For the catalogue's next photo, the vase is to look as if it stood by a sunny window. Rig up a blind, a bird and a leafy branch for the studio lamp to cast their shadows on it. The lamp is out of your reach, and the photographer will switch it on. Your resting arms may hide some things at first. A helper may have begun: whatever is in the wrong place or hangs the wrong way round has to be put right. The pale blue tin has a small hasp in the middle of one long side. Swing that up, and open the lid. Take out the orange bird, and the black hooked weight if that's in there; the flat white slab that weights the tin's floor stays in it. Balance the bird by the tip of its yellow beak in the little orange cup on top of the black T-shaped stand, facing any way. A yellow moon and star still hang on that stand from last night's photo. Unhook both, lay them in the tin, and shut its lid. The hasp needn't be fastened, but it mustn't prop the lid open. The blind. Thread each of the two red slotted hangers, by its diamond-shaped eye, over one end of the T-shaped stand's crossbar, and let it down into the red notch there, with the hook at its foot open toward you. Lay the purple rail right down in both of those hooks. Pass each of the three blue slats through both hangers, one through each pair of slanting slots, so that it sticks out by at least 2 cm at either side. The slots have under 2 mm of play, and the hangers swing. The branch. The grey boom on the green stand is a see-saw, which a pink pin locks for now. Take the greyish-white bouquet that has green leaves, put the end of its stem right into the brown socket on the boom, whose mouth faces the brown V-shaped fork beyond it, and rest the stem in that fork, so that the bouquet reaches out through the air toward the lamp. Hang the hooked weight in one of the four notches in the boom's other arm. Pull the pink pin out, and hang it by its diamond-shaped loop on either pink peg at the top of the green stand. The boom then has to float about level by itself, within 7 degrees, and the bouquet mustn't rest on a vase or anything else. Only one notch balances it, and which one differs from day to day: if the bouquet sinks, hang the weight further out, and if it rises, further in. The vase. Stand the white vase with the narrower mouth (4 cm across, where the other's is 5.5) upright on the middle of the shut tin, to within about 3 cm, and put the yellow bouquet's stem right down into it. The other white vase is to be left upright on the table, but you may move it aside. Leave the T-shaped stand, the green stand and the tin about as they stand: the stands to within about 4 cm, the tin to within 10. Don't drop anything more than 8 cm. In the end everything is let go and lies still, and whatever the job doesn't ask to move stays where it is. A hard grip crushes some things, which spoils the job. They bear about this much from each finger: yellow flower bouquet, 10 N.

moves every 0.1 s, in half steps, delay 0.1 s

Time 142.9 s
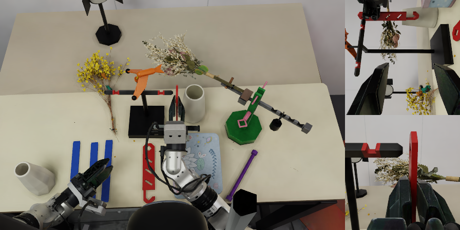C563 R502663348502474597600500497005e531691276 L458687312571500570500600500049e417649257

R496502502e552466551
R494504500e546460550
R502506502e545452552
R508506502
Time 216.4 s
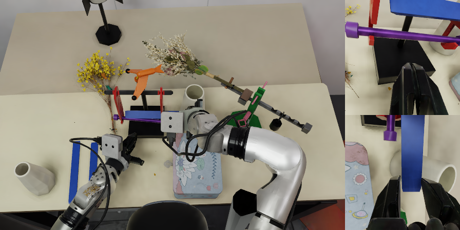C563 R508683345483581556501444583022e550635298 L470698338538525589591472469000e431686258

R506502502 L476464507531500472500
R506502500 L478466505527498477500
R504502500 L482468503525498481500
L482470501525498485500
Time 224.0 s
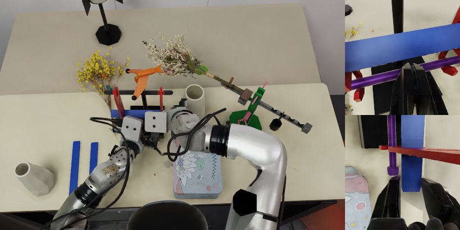C563 R498684346482580557501442581021e542636301 L477693349527533591596500472000e436683274

hold
hold
hold
R500500500498500500514
R500502500498500500513
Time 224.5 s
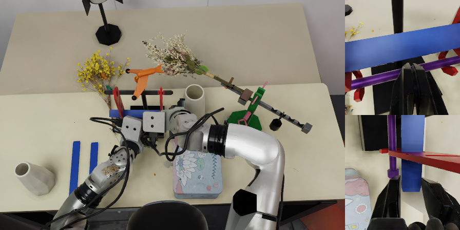C563 R497684346482580557501443582022e541636301 L477693349527533591596500472000e436683274

R502500502500500500510
R510502504
R508502504
R508502502
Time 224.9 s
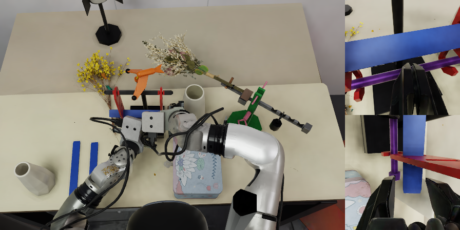C563 R496683346481581556501443582033e541636301 L477693349527533591596500472000e436683274

R506502502
R504504500
R502504500
hold
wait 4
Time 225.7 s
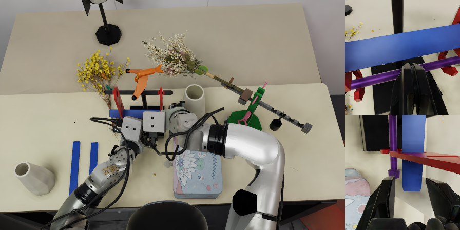C563 R497684346482581556501443582033e541636301 L477693349527533591596500472000e436683274

hold
R507478482498498500500
R514454463496498502500
R508458460496496502500
R510482454486486507500 L497490490
R521502449475476511500 L495476482
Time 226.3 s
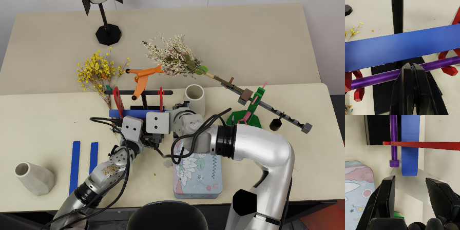C563 R500678342481582555501444583033e546632298 L477693348527533591596500472000e436683273

R531502441471468513500 L482474459498496498500
R531506437472462509500 L471474442500494492500
R520506453480470503500 L476474455502496492500
R518508457486472499500 L470490462500494492534
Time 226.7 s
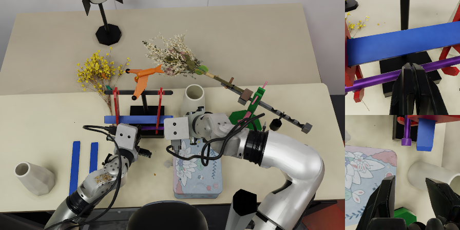C563 R507678334469587538492458590033e557631292 L473692341524536590597500474000e432682268

R524508455486472495500 L456504462498488492534
R536506452484472495500 L444492463507484488523
R520506465488478495500 L445482469511482489505
R505504480494488498500 L443482471510482493500
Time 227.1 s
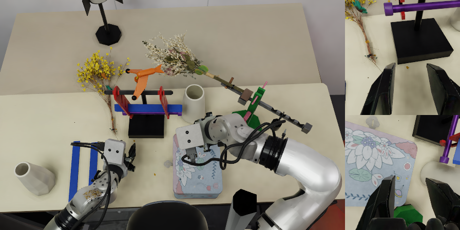C563 R512678327466590526478465591033e562631287 L464699331518544588598497481033e428681257

R497504490498494500500 L441482475510482495500
R496502494 L439482475508482496500
R498502496 L439484475508482498500
R498502496 L445482477508484500500
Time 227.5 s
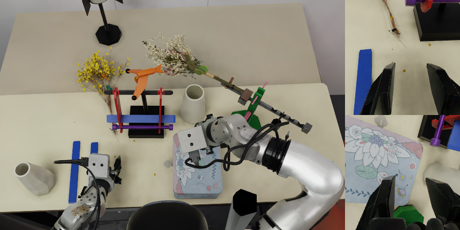C563 R512679326466591524475466591033e563631286 L453704323508549587600496493034e425678246

L464476490512488501500
L470474496512490501500
L472478495510490501500
L470480493508492500500
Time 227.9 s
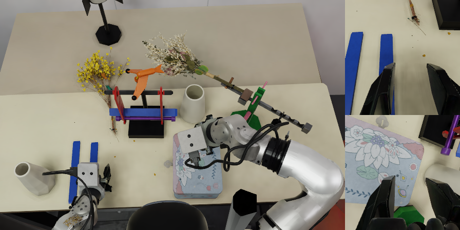C563 R512679325466591524474467591033e563631286 L445706317501551586600498500034e424675239

L476476499510494501500
L482476501510494501500
L486478503510494501500
L486478503510496501500
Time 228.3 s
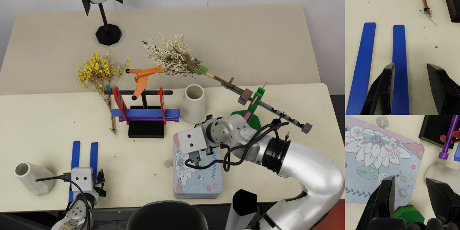C563 R512679325466591524474467591033e563631286 L441707314497553585600499504034e424672236

L486478505510496501500
L486478505510496501500
L486478505510496501500
L492478508510496501500
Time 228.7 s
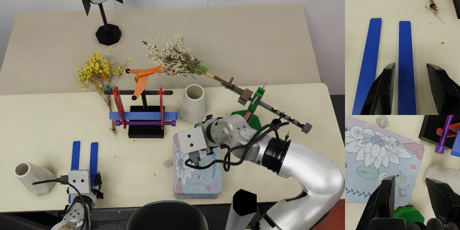C563 R512679325465591524474467591033e563631286 L439708312495554584600500506034e424671234

L495476512512498501500
L497476514512498501500
L499476514512500499500
L499478512510498499500
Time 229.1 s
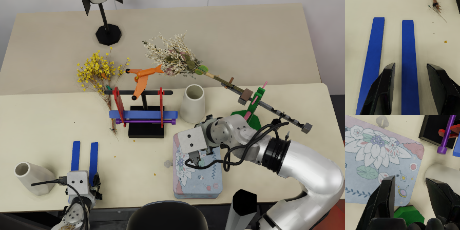C563 R512679325465591524474467591033e563631286 L438708312494554584600501507034e424671234

L499478512510498499500
L499482510508500500500
L502486508506500500500
L500492504
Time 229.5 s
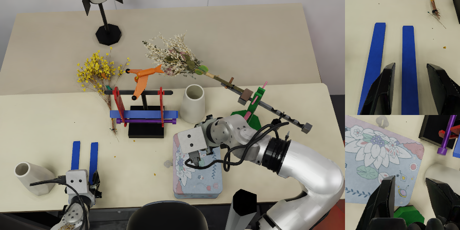C563 R512679325465591524474467591033e563631286 L438706313493551586600500508034e424671234

L500496502
hold
hold
hold
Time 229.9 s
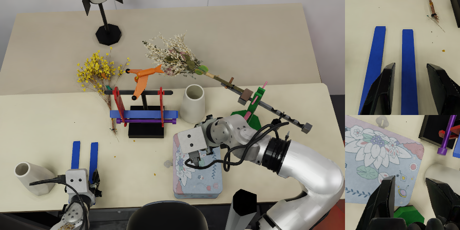C563 R512679325465591524474467591033e563631286 L438705314493550586600500508034e424671234

L500518500
L500530502
L500540502
L500536502
L502530500
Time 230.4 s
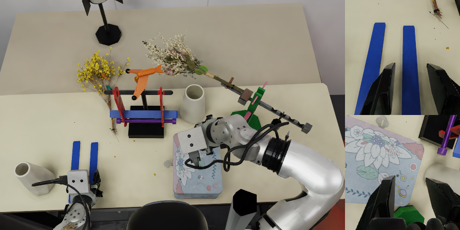C563 R512679325465591524474467591033e563631286 L438709314493549587600501508034e425674234

L502526500
L502522500
L502522500
L502522500
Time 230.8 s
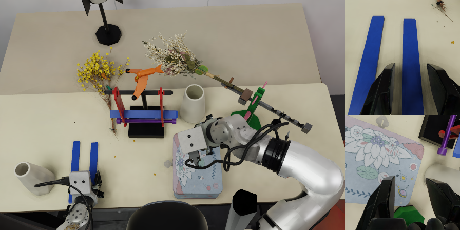C563 R512679325465591524474467591033e563631286 L438712315493550587600501508034e426676235

L502520500
L502514498
L504508498
L504504498
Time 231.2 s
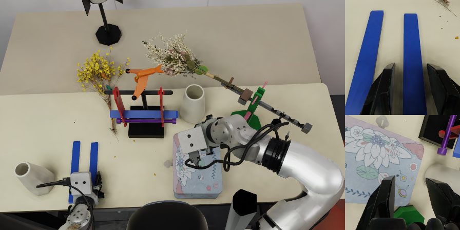C563 R512679325465591524474467591033e563631286 L437715315493550587600501508034e427677235

L504504498
L504504498498500498466
L504504500500500498466
L504504500500500498480
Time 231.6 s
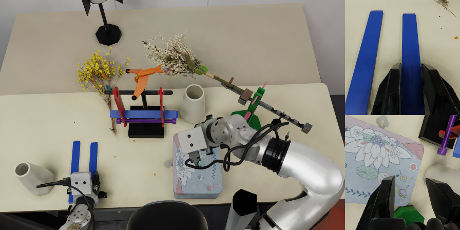C563 R512679325465591524474467591033e563631286 L438715315493549587600501508021e427677235

L502504498498500500480
L500504498498500500480
L500504498
L500504498
hold
L500504498
L500504498
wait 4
L500472498
L500442498
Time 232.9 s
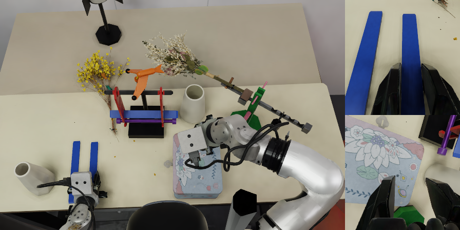C563 R512679325465591524474467591033e563631286 L438715315493549587600501508021e427677235

L502444502
L515432513508510500490
L525428513506520502490
L541436514506534506490
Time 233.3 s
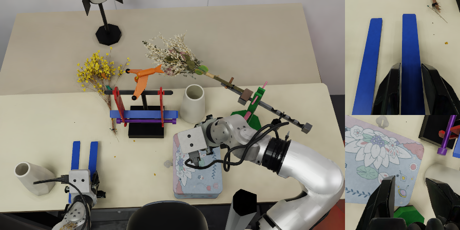C563 R512679325465591524474467591033e563631286 L439708314496553585600502504021e424672236

L553456515506540506490
L557470513506544506490
L559470513506544508490
L559472513507546510490
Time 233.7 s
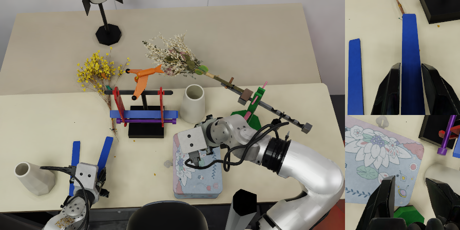C563 R512679325465591524474467591033e563631286 L448702315514553583598505480021e420666240

L561472515510546508490
L561472515510546508490
L561472515510544508490
L559472515511544511490
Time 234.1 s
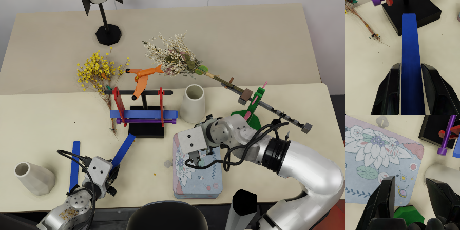C563 R512679325465591524474467591033e563631286 L459698318535552578588511453021e419664246

L559472515511544511490
L559472513511544511490
L560472511511544511490
L560474511511544511490
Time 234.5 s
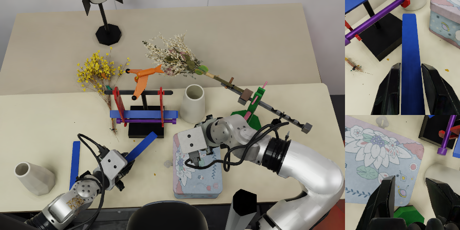C563 R512679325465591524474467591033e563631286 L471694320553550568571518432021e419664255

L560474511511542511490
L538482508508526508490
L532484506508524508490
L534480508510524506490
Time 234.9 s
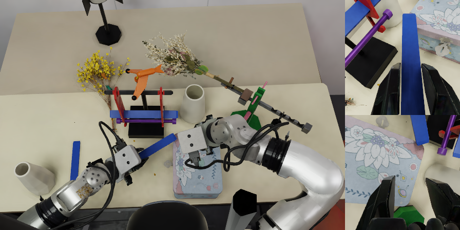C563 R512679325465591524474467591033e563631286 L480691321565551556552524418021e420666263

L536474510512526507490
L522482507508516504490
L518482509508512504490
L518478509510512504490
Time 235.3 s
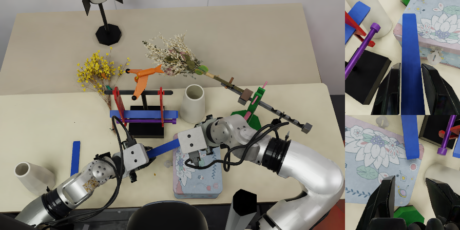C563 R512679325465591524474467591033e563631286 L486690321570553548540527412021e422666268

L519476511512514505490
L515480511510512504490
L515478511510510504490
L515478511510510504490
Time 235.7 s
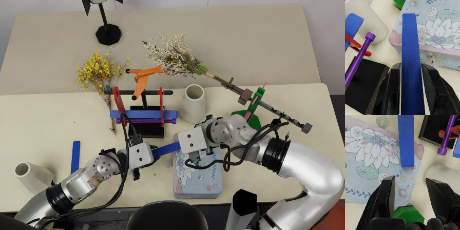C563 R512679325465591524474467591033e563631286 L489689321572555543532529410021e423666272

L515478511510510502490
L509480510508508500490
L503480510508504498490
L503480510510502499490
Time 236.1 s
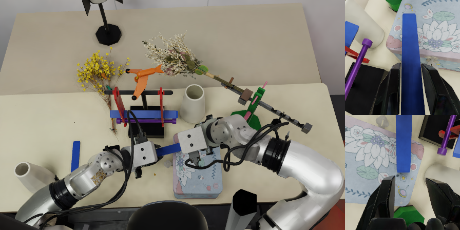C563 R512679325465591524474467591033e563631286 L491688321572557540527530408021e425666274

L503478510510500497490
L503478510510500497490
L503476510510500497490
L504478508508500498490
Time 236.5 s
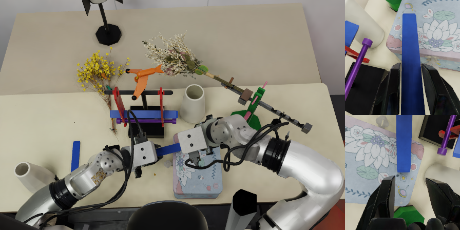C563 R512679325465591524474467591033e563631286 L491688321572556540527531409021e425665274

L502486506506500498490
L500494502
hold
hold
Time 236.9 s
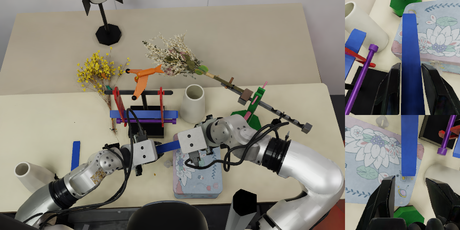C563 R512679325465591524474467591033e563631286 L491686322573554542527534410021e425665275

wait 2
R496514506
R492526508
R490530509
R493526512500502498500
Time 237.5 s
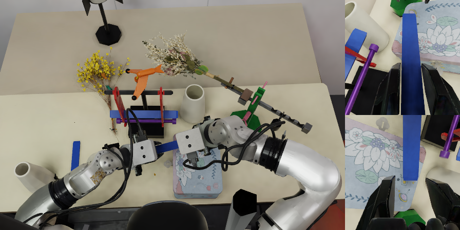C563 R511682325465591523474467591033e563632288 L491686322573554542527534410021e425665275

R497520512
R499518510
R499516510
R498516508
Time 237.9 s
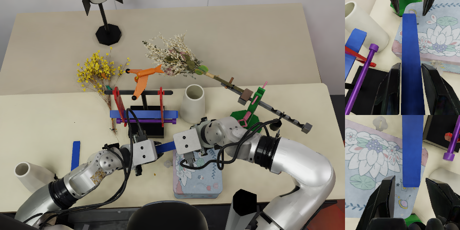C563 R510685327465591522474468591033e561633290 L491686322573554542527534410021e425665275

R498516508
R500514508
R502508506
R502502504
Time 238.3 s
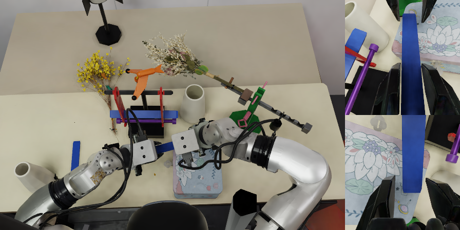C563 R509688327465591522474468591033e560634291 L491686322573554542527534410021e425665275

hold
hold
R502502502500500500467
R502502502500500500467
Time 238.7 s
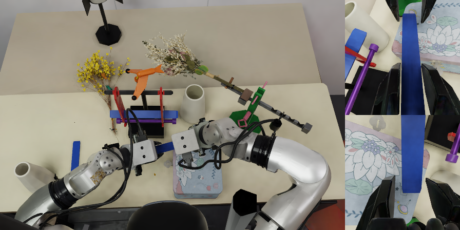C563 R509688328465591523474468591027e560635291 L491686322573554542527534410021e425665275

R502500502500500500479
R502500502500500500479
R502500500500500500479
hold
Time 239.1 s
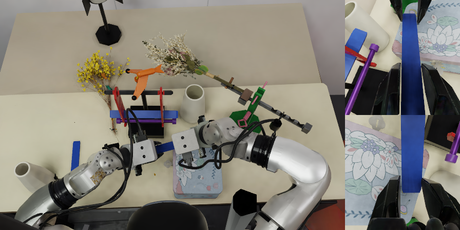C563 R509688328465591523474467591022e560635291 L491686322573554542527534410021e425665275

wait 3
L500500500500500500514
L500500500500500500514
L500500500500500500511
R496500500
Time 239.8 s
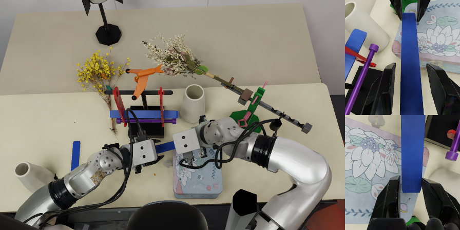C563 R510688328466591523475467591022e560635291 L491686322573554542527534410033e425665275

R496500500
hold
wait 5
L479484489
L457468476
